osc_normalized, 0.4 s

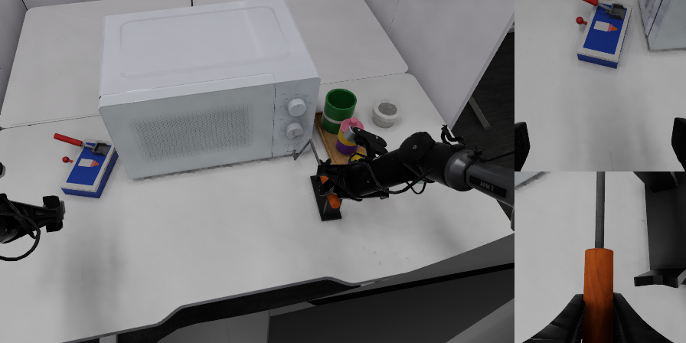R 268 -194 127, 35 46 -82, -14 -84 -53, 18. L 269 349 220, 66 -4 -75, -6 -100 0, 100. Camera -142 37 796, 58 -12 -80, -19 -98 0

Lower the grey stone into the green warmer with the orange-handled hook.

[0.061, 0.002, 0.021, 0.002, -0.008, -0.002, 1.00, 0.000, 0.000, 0.000, 0.000, 0.000, 0.000, -1.00]
